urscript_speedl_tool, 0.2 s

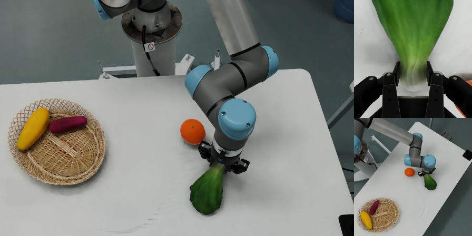R 127 865 307, 0 100 0, -89 -1 46, 45. Camera 887, 1 88 47, 100 -1 0

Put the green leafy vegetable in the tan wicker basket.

speedl(in_tool([0.031, 0.097, -0.142, -0.01, -0.01, 0.07]), a=5)
rq_move(170)
